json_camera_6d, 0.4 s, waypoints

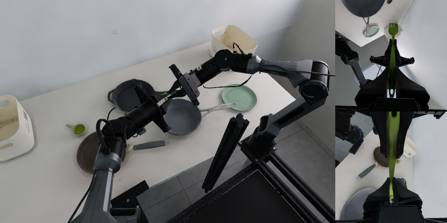R 3 -56 764, -79 47 38, -54 -84 -9, 8. L -4 -42 692, 60 -47 65, -55 -83 -10, 14. Camera 873, 0 -59 -81
{"right": {"position": [0.003, -0.056, 0.764], "rotation": [-0.277, 0.279, -0.919, -0.542, -0.835, -0.090], "gripper": 0.008}, "left": {"position": [-0.004, -0.042, 0.692], "rotation": [-0.588, 0.295, 0.753, -0.548, -0.830, -0.103], "gripper": 0.014}}

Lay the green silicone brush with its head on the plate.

{"right": {"position": [0.002, -0.054, 0.765], "rotation": [-0.278, 0.276, -0.920, -0.543, -0.835, -0.087], "gripper": 0.000}, "left": {"position": [-0.004, -0.042, 0.693], "rotation": [-0.588, 0.295, 0.753, -0.548, -0.830, -0.102], "gripper": 0.052}}
